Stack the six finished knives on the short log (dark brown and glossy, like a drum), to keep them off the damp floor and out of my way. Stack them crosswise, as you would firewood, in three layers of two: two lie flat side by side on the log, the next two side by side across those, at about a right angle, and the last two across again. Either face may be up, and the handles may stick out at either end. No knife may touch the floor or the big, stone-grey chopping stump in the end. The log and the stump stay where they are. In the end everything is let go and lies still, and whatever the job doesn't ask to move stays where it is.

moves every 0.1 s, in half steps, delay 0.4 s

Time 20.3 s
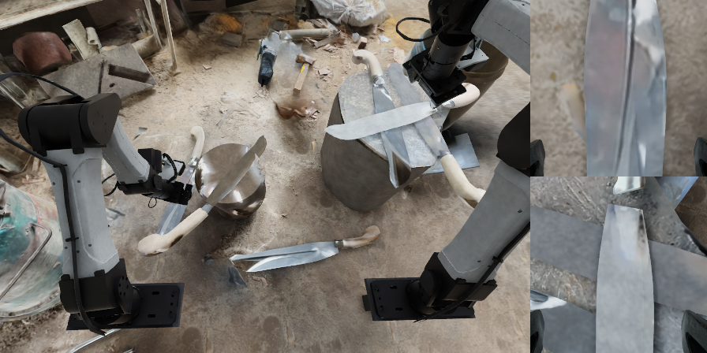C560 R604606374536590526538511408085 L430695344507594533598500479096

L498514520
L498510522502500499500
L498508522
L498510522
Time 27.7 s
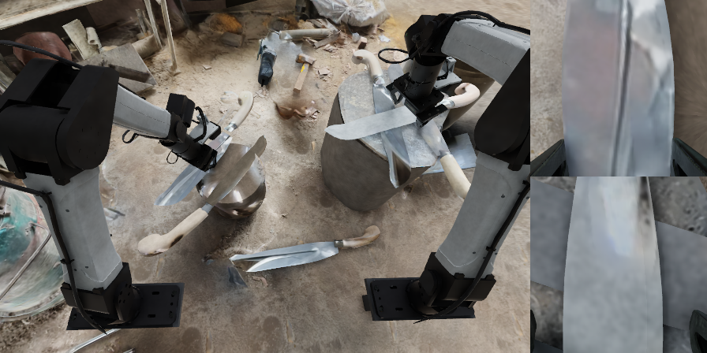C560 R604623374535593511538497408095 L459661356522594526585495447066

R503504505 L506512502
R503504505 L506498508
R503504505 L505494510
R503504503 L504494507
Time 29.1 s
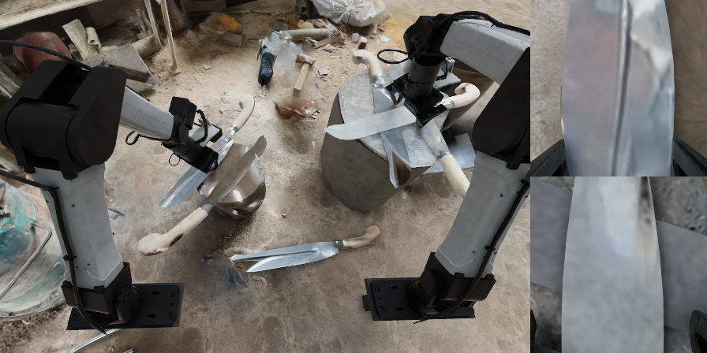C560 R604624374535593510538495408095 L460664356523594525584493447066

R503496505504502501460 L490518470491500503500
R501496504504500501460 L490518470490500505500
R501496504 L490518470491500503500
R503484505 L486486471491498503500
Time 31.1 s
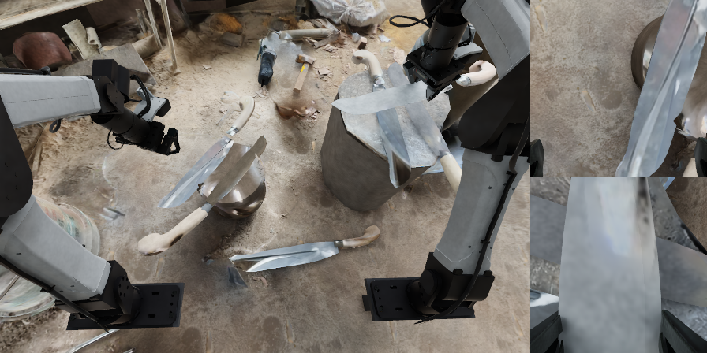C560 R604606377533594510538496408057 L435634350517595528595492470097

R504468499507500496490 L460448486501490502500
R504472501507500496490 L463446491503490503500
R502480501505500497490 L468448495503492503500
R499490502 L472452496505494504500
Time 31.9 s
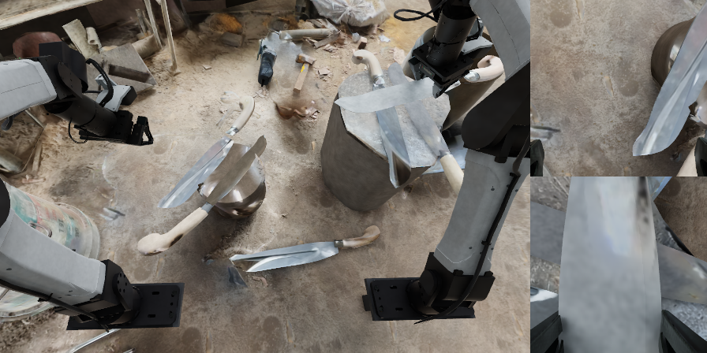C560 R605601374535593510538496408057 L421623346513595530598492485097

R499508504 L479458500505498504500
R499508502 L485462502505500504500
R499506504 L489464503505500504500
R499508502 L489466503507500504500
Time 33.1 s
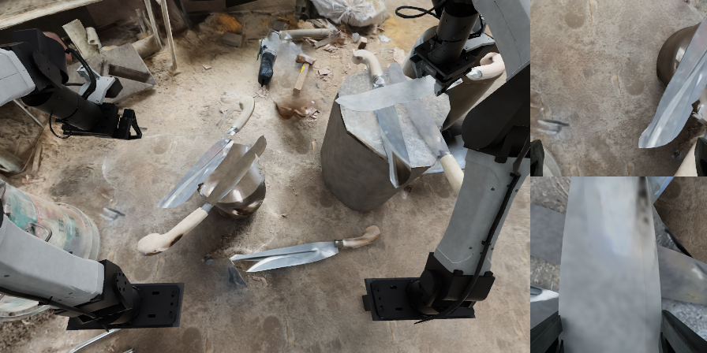C560 R605600374535593511538496408057 L417617345511594532599493488097

R499508502 L500504500
R499508502 L498504499
R499508502 L500504500
R499506502
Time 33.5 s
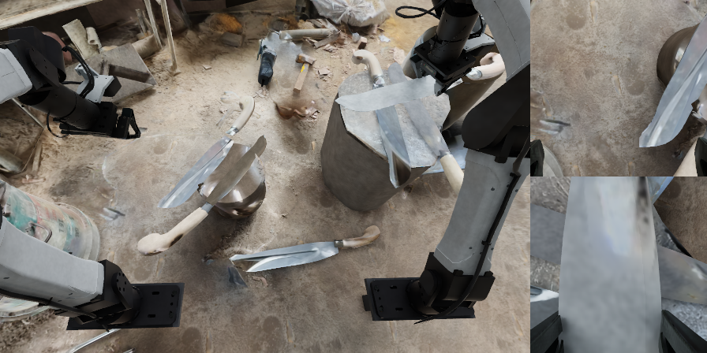C560 R605600374535593511538496408057 L417616345511594532599493488097

L500504500
hold
hold
hold
hold
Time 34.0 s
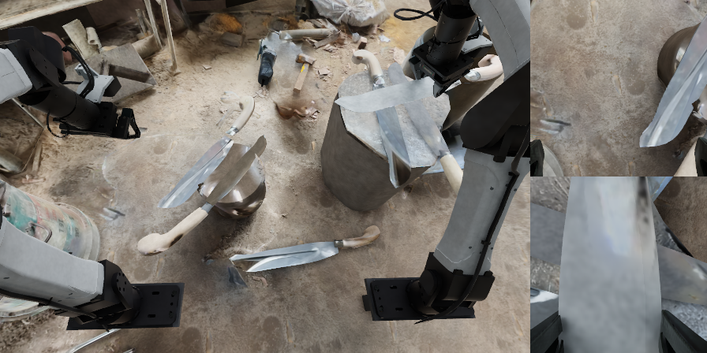C560 R605601375535593510538495408057 L417616345510594532599493488097

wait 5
R480496477500488500490
R457494456500478500490
R450488444502472501490
R434456447510464501490
R429438456520460502490
R433442459520462502490
R427458458514460502490
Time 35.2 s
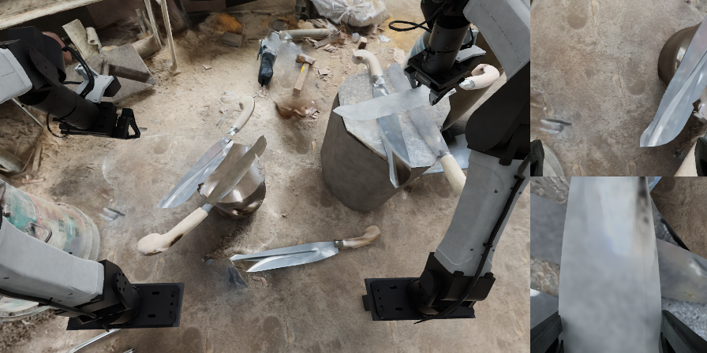C560 R604606372535593506539491408057 L417616345510594532599494488097

R423474458510460503490
R421482464507462504490
R415484471507460504490
R411480476509460505490
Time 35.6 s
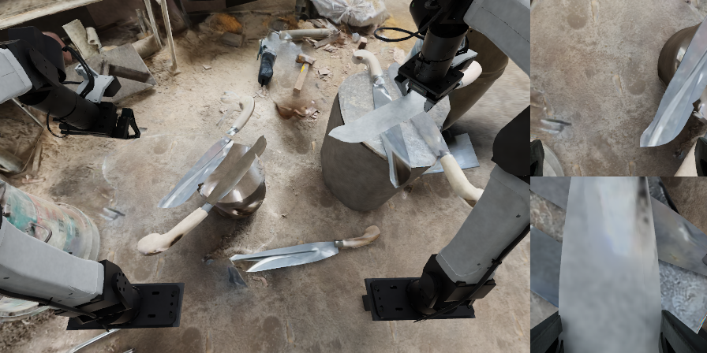C560 R593601361534593513556491418057 L417616345510594532599494488097

R414480479511462505490
R413482485508462507490
R412484489508462507490
R414486494507464506490
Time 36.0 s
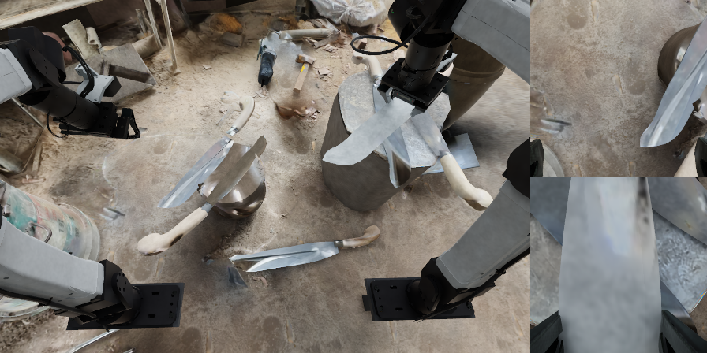C560 R580601356531593518571490430057 L417616345510594532599494488097

R409486498507462506490
R405488503507462506490
R407488510507462506490
R403494517507462506490
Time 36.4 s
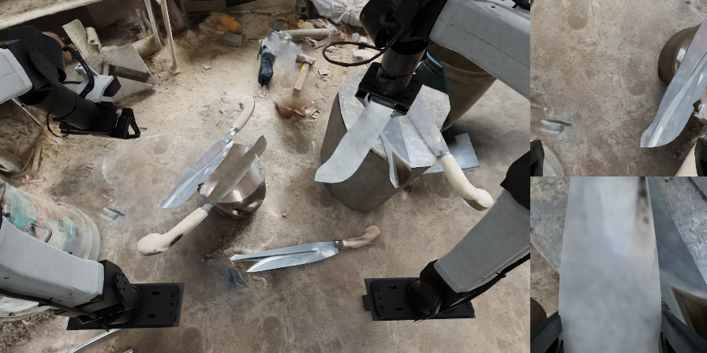C560 R567600353527593524582491444057 L417616345510594533599494488097

R401502517505460506490
R403506517503462505490
R399506516502460507490
R397504518504460507490
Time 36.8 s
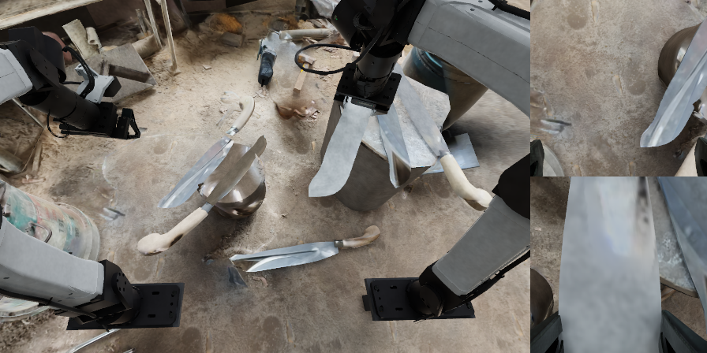C560 R555599352522593529590492458057 L417616345510594532599494488097

R402504515504460507490
R400510514504460507490
R397518516504458507490
R399520518504460507490
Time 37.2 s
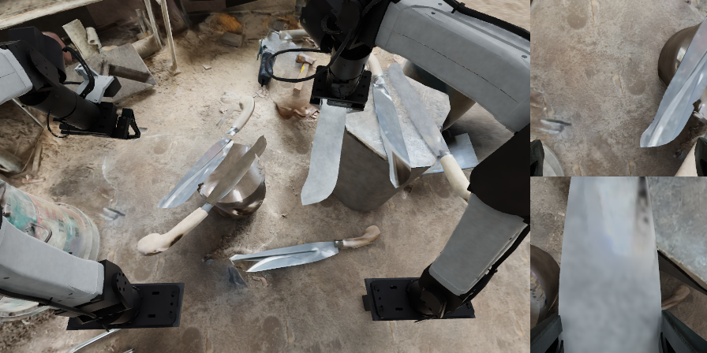C560 R542600354517593532596491475057 L417616345510594532599494488097

R399528518504458507490
R398532520503458509490
R405532520505460510490
R406540520505458512490
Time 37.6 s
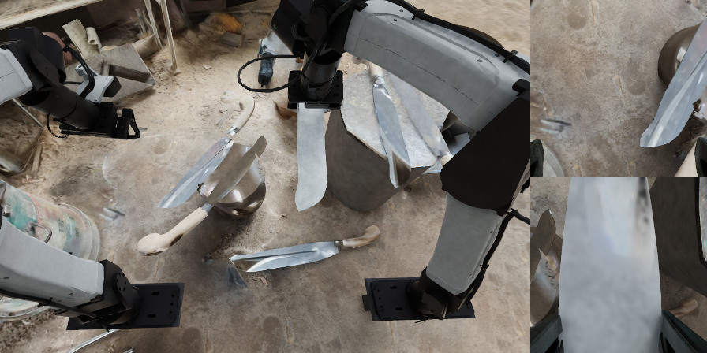C560 R529602355512593534599490493057 L417616345510594532599494488097

R406544520505456512490
R408544521505458512490
R408550521507456512490
R406552522506456514490
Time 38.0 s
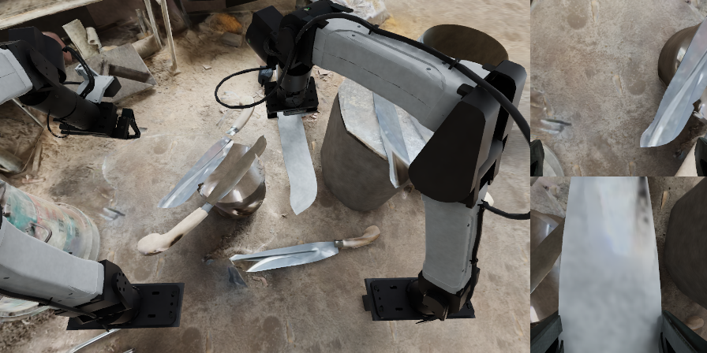C560 R516610356506594534599489513057 L417616345510594532599494488097

R410548522506456514490
R410554522506456514490
R408556521506454514490
R408548521508456517490
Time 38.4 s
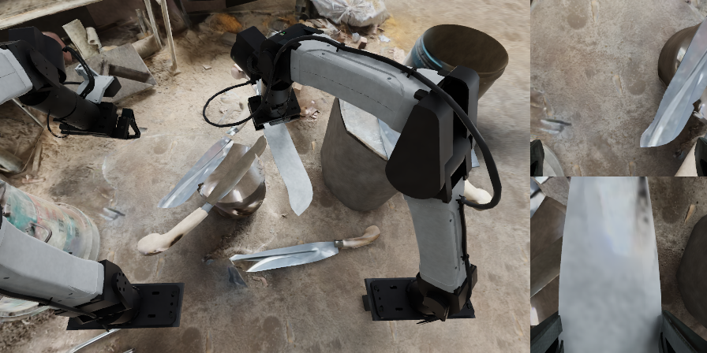C560 R507620358501594533595488530057 L417616345510594532599494488097

R405548520507454519490
R401546519507452519490
R403542519507454519490
R405548518507454519490
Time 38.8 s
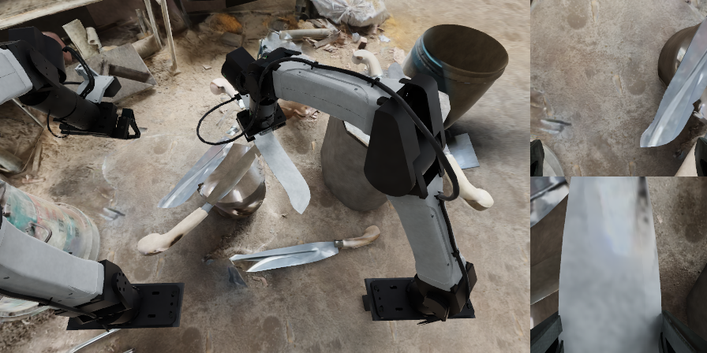C560 R499632359496595531588488547057 L417616345510594532599494488097

R408550515505454518490
R413548514505454518490
R426526510505464518490
R438520507505472518490
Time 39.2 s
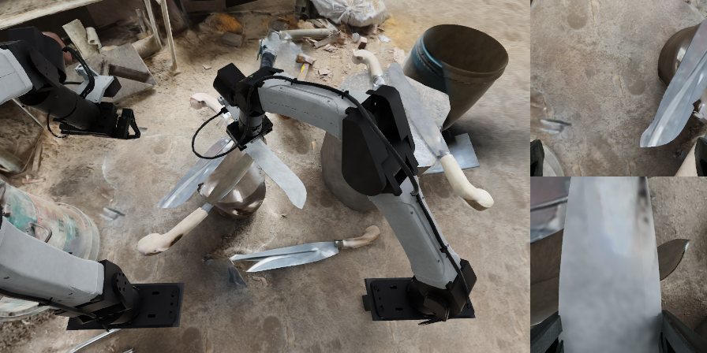C560 R491643361490595529578489562057 L417616345510594532599494488097

R444512505505478518490
R443510508507482519490
R443512508505484520490
R446512505505484520490
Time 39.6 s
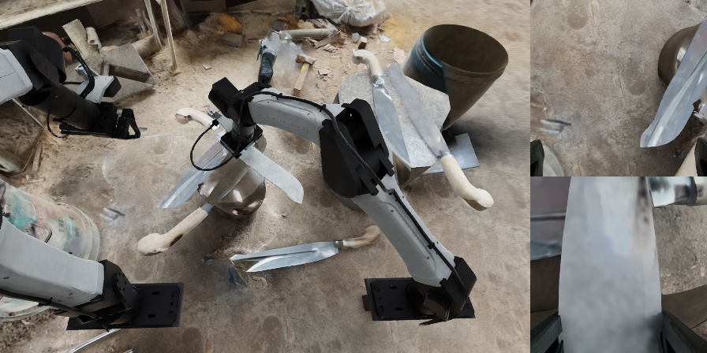C560 R485654363486595527567489573057 L417616345510594532599494488097

R449508504505486520490
R449504504505486518490
R451504502503486518490
R452510500501486517490
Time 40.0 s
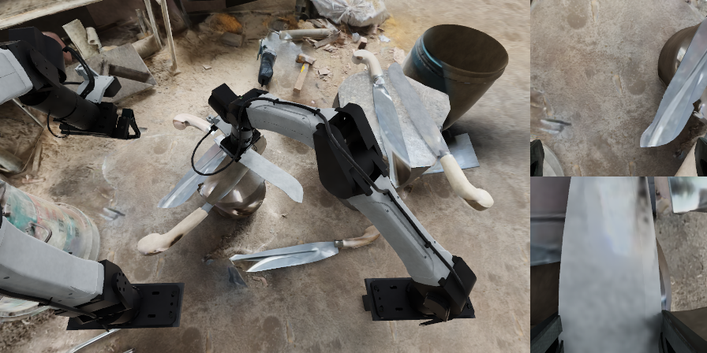C560 R484658363485595526564489576057 L417616345510594532599494488097

R454508499501486517490
R454498501503488518490
R456494500503488518490
R456494500503490518490
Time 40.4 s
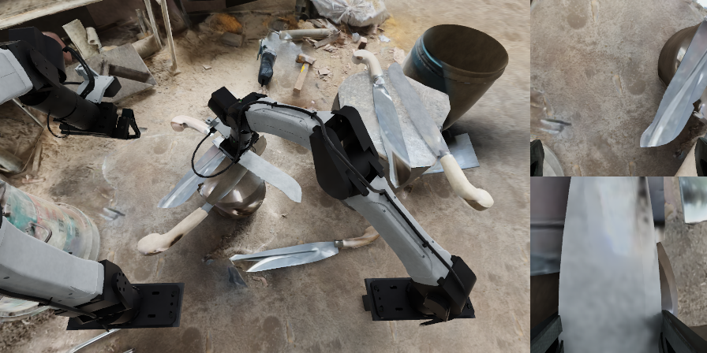C560 R482661364484595526562489578057 L417616345510594532599494488097

R456494500503490518490
R457494498501490517490
R459494498501490517490
R463492499502492515490
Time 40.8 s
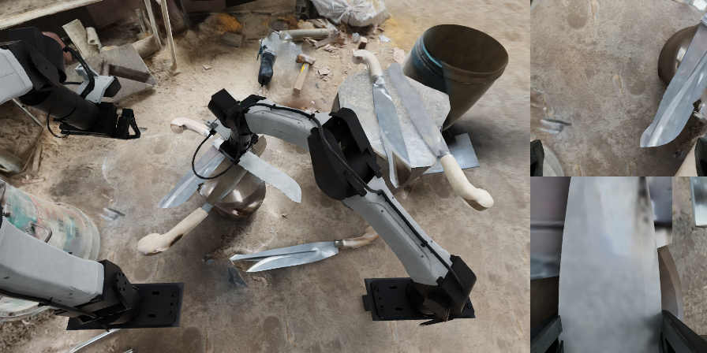C560 R482662364484595526561489578057 L417616345510594532599494488097

R468490501502494513490
R480490505503496509490
R490492505503498505490
R500494506
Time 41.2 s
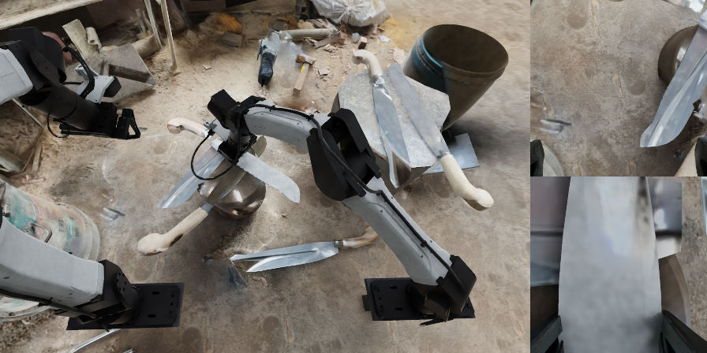C560 R481663364481595526560490579057 L417616345510594532599494488097

R503496503
R505496504
R505496504
R505498504500502500514
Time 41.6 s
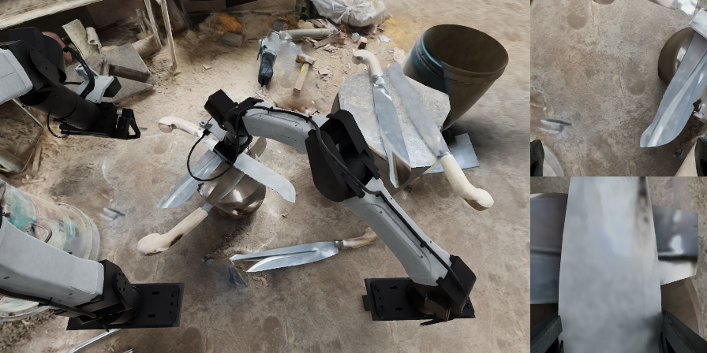C560 R476662363475593526558493581057 L417616345510594532599494488097

R504498501500502500513
R504498501500502500511
R510502495
R513504491495502494500
R512504489495502494500
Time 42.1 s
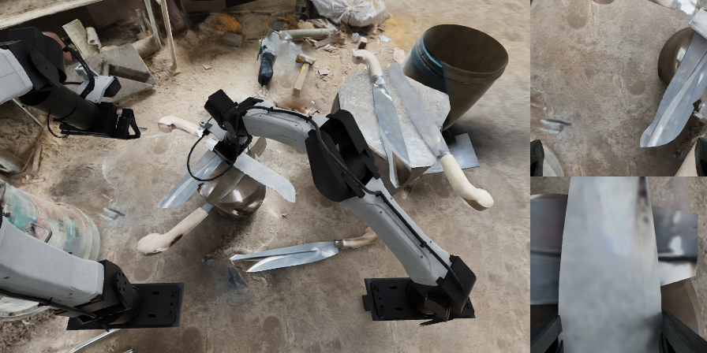C560 R476662364474593527558493581063 L417616345510594532599494488097

R519466491495502494500
R526428491495502494500
R551394496497510497500
R572378502498520501500
R603390505496530501528
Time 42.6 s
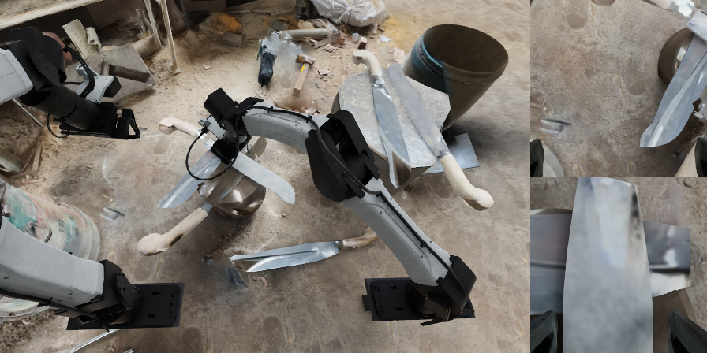C560 R475661364473592528558493581069 L417616345510594532599494488097

R621414508494536500528
R630444505492538498514
R629458500492540498500
R615468500494536498500
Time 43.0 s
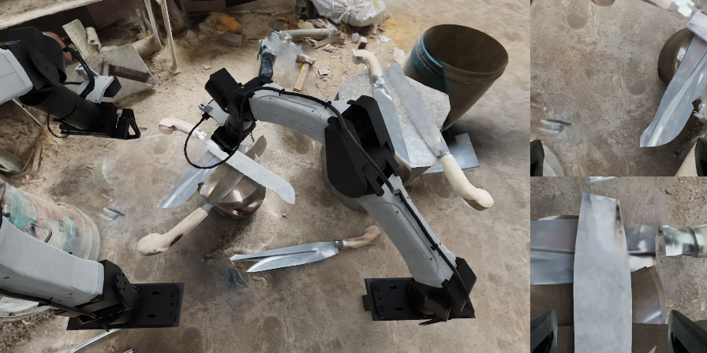C560 R479643365472591530561493579075 L417616345510594532599494488097

R600470500496532501500
R593474502498530501500
R591480502498530499500
R593484502500530500500
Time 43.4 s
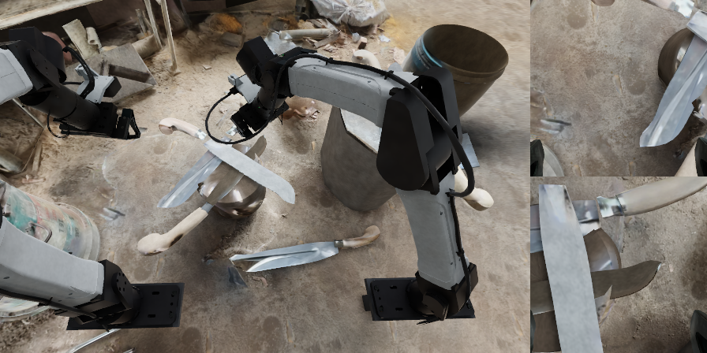C560 R498628366475591533574496567096 L417616345510594532599494488097

R593484502500528500500
R597486504500528500500
R596486505502530501500
R596490505502530501500
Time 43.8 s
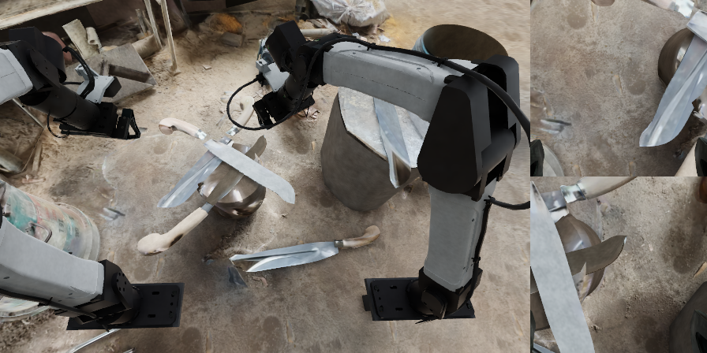C560 R512620366477590536582498557096 L417616345510594532599494488097

R596492505502528501500
R595494509502528501500
R595496509502528501500
R567504507501520498500
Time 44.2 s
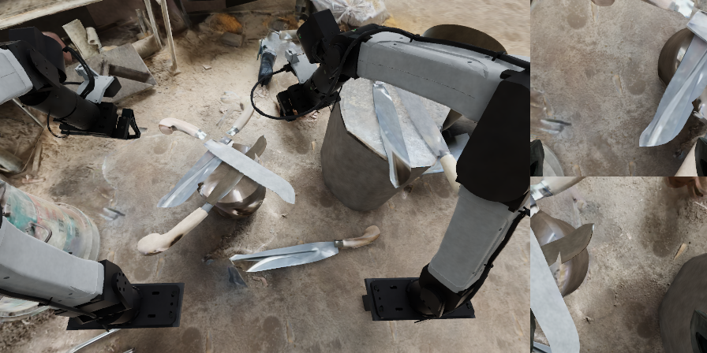C560 R526615367480590540589499546096 L417616345510594532599494488097

R565506507500520500500
R573508507500522500500
R590506508498526499500
R600502513500528500500
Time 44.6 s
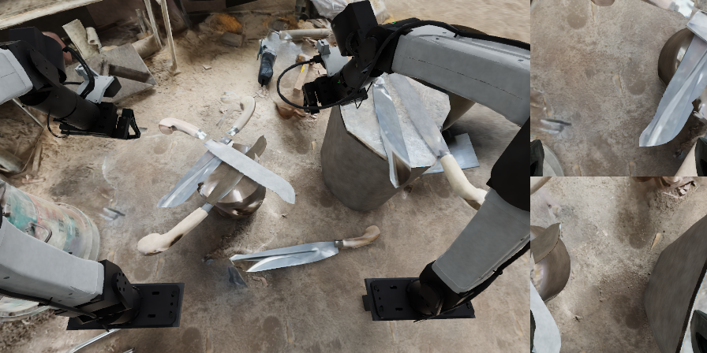C560 R540610368484588544594500534096 L417616345510594532599494488097

R596502514502526501500
R593508509499526502500
R563514504498518501500
R562512508498518501500
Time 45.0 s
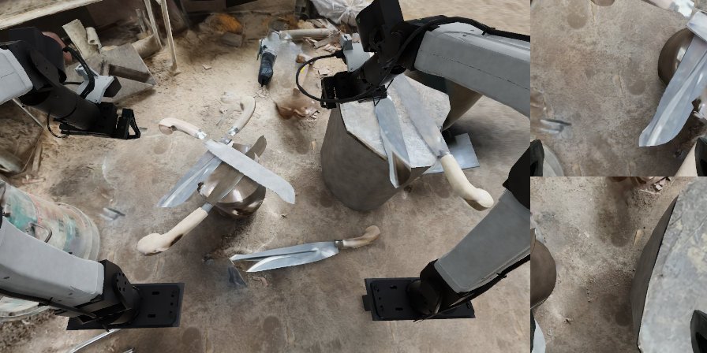C560 R552608370488588546597501524096 L417616345510594532599494488097

R566512509499518502500
R576508512499520502500
R564508508499516502500
R550506508501512502500
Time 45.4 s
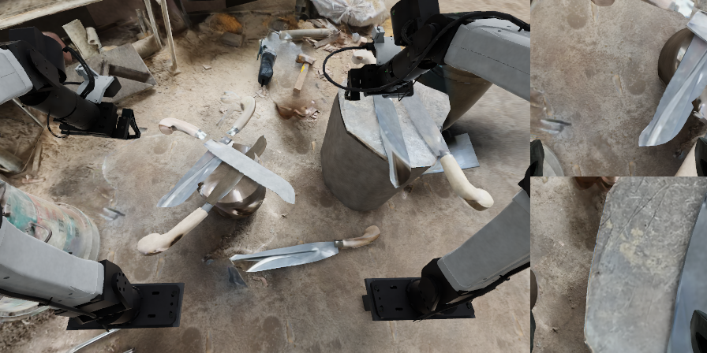C560 R566606372493587549599501512096 L417616345510594532599494488097

R539504509501510502500
R535502510501508504500
R536502511501508502500
R530500511503508503500
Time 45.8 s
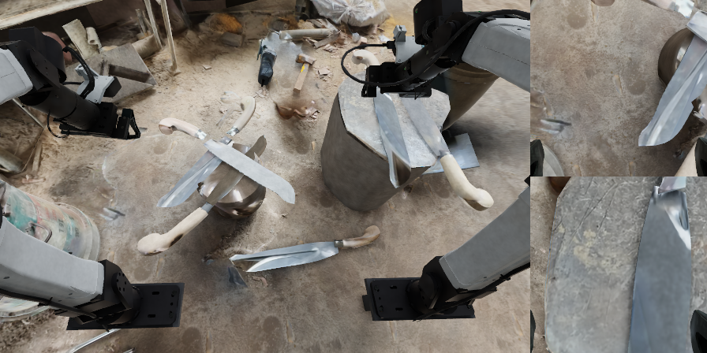C560 R577606374498587550600501503096 L417616345510594532599494488097

R523500513503506503500
R519500512
R521498514
R521498514504504501500
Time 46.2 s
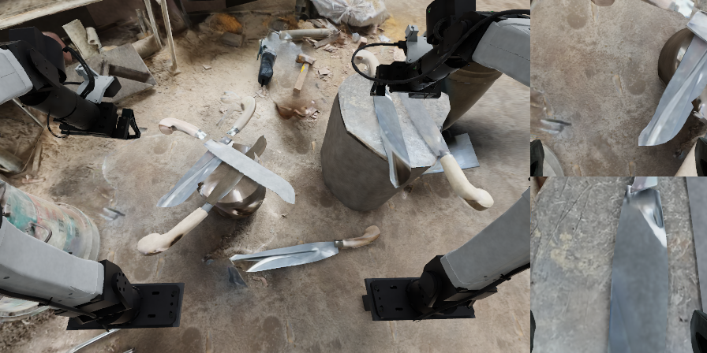C560 R583606374500587550600502498096 L417616345510594532599494488097

R520498516
R513502512
R509502513
R505504512
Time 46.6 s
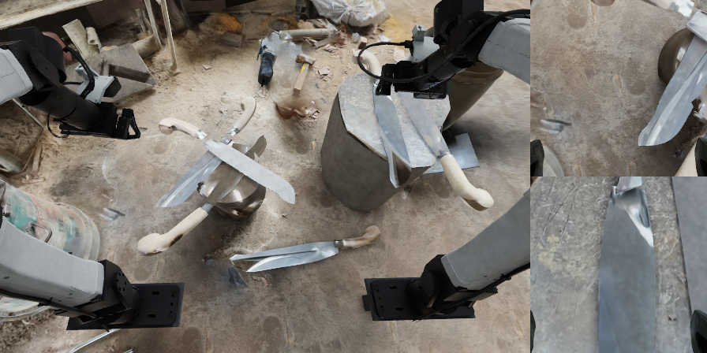C560 R585606374500587550600502495096 L417616345510594532599494488097

R505506512
R505506512
R503506509
R503508509
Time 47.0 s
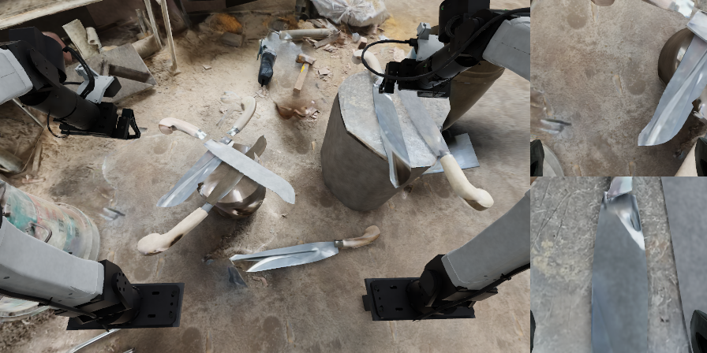C560 R587605375501586551600503494096 L417616345510594532599494488097

R502510509
R500510506
R501512504
R499512502
R500512500
R500508500
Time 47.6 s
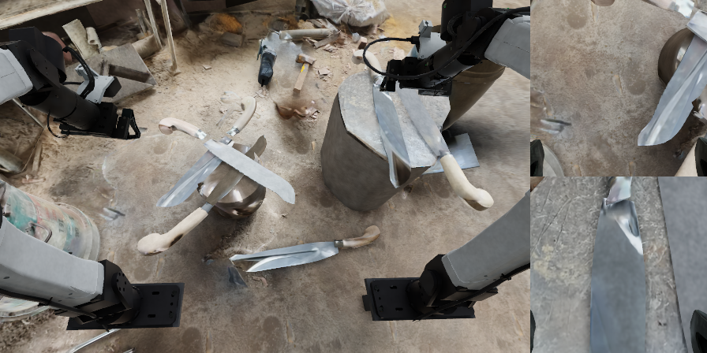C560 R588604376501585552600503494096 L417616345510594532599494488097

hold
hold
hold
hold
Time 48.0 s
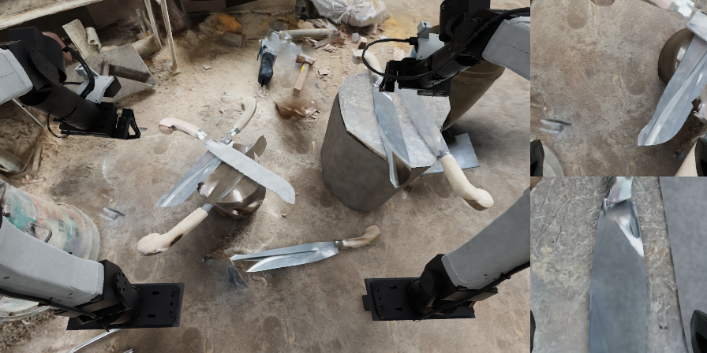C560 R588605376501586552600503494096 L417616345510594532599494488097

R501532498491502502500
R501556496485502502500
R502568494481502501500
R502566494481502501500
R500552492485502502500
R500544492487502500500
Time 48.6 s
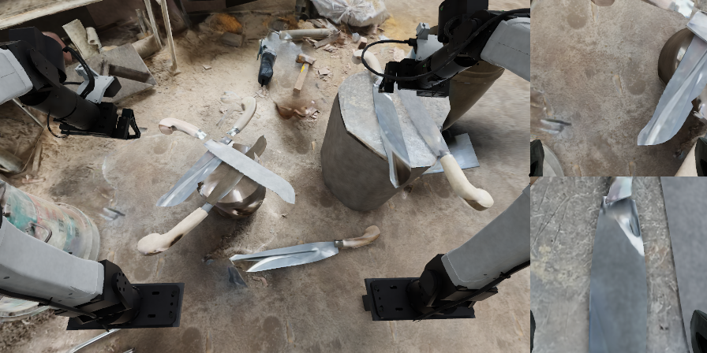C560 R588607376501587550600503494096 L417616345510594532599494488097

R500532492489502501500
R502528492489502501500
R500526492491502502500
R502522492491502502500
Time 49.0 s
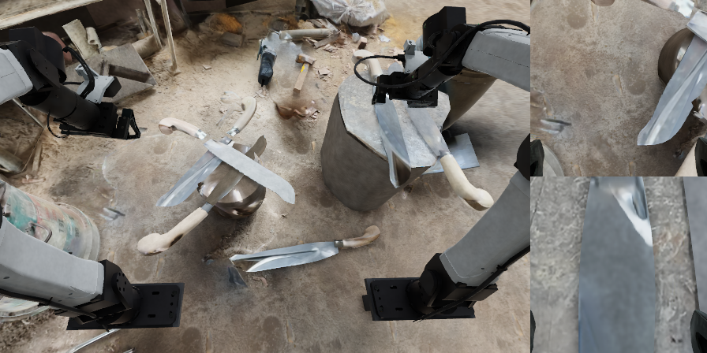C560 R588617376500591542600502494096 L417616345510594532599494488097

R500518492491502502500
R500518492494502500500
R500520492492502500500
R500520492492502500500
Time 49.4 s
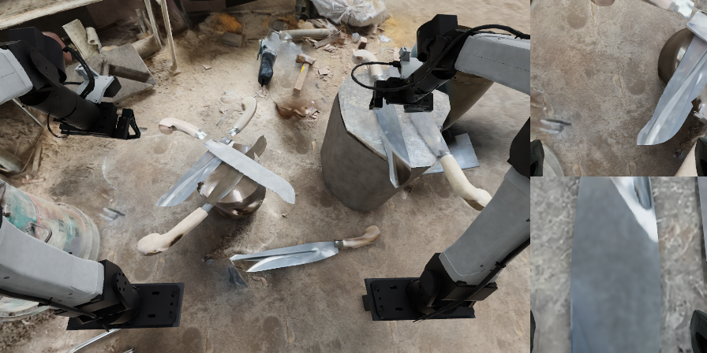C560 R588621376500592539600502494096 L417616345510594532599494488097

R498518491494502500500
R500512492
R500506492
R500506492
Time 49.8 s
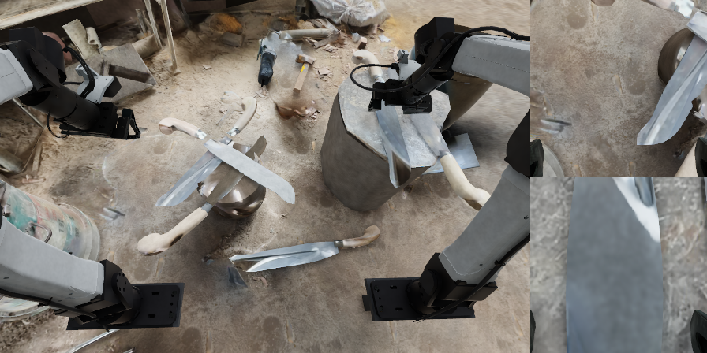C560 R588623376500593537600502494096 L417616345510594532599494488097

R500506492
R500506492
R500506492
R500506492
R500506492
R500506492
R500506492
R500506492
R500506492
R500506492
R500502492
R500496492
R500496492496500501460
R500498492496500501460
R500498492496500501460
R498496493496500501460
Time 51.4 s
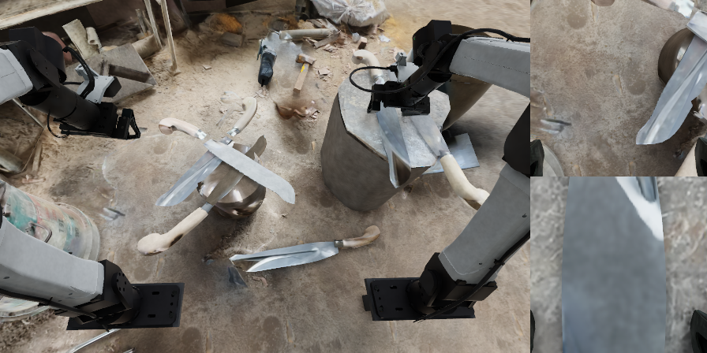C560 R588624376500593537600502494096 L417616345510594532599494488097

R498496493496500501460
R498496493496500501460
R498480493
R497464495
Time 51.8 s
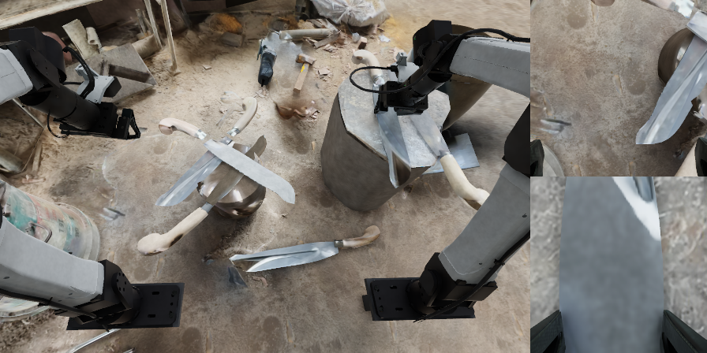C560 R588624376500593537600502493059 L417616345510594532599494488097

R497434495
R499408498
R498374501
R499348510508500500490
R499372518513500500490
